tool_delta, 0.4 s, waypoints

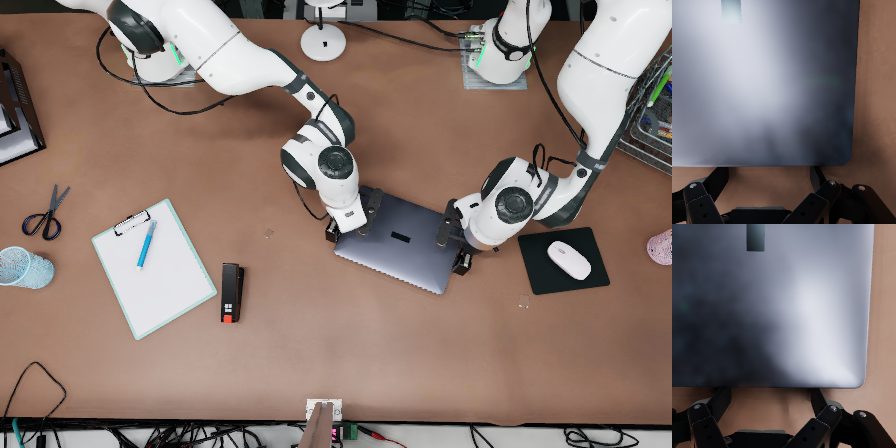R 18 1040 350, 6 100 -2, -37 1 -93, 88. L 335 1040 266, 0 100 0, 37 0 93, 89. Camera 1039, 0 95 31, 100 0 0

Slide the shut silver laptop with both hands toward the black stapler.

R475510508500500495501 L544509498500503497499
